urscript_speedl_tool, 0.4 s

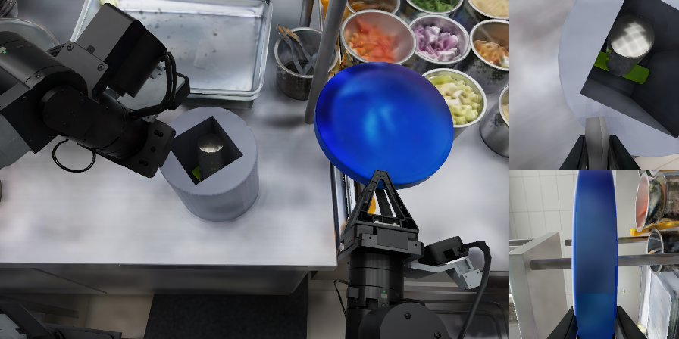R 147 428 173, 15 -2 99, -3 100 3, 24. L -139 482 247, 15 96 25, 88 -2 -47, 15. Camera 667, 0 91 41, 100 0 0

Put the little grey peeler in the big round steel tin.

speedl(in_tool([0.000, 0.000, 0.000, 0.00, 0.00, 0.00]), a=5) # right
rq_move(221) # right
speedl(in_tool([0.054, 0.063, 0.023, -0.01, -0.09, 0.03]), a=5) # left
rq_move(230) # left
